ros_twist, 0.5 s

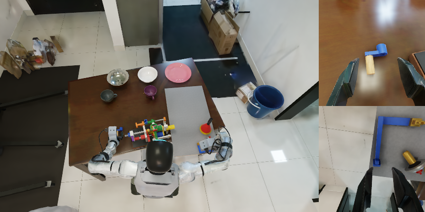R 228 -337 71, -2 9 -100, 97 26 0, 30. L 294 297 50, 87 0 -50, 3 -100 4, 61. Camera -181 -16 1235, 51 3 -86, 7 -100 0

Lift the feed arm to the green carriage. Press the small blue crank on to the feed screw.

right_twist: {linear: {x: 0.000, y: 0.001, z: 0.001}, angular: {x: 0.01, y: -0.01, z: 0.01}}
right_gripper: {position: 0.030}
left_twist: {linear: {x: 0.001, y: -0.008, z: -0.012}, angular: {x: -0.03, y: 0.00, z: 0.06}}
left_gripper: {position: 0.062}
